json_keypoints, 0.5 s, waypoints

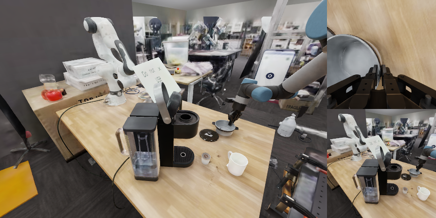R 557 -196 51, 4 24 -97, -15 -96 -25, 8. Camera 266 594 594, 69 -52 -50, -61 -79 -3
{"arm": {"points": [552.0, -225.8, 167.7, 559.1, -183.3, 54.9, 554.8, -209.7, 48.0]}}

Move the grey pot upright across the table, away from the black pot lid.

{"arm": {"points": [547.3, -183.6, 249.5, 554.2, -145.0, 135.7, 550.8, -164.1, 130.8]}}
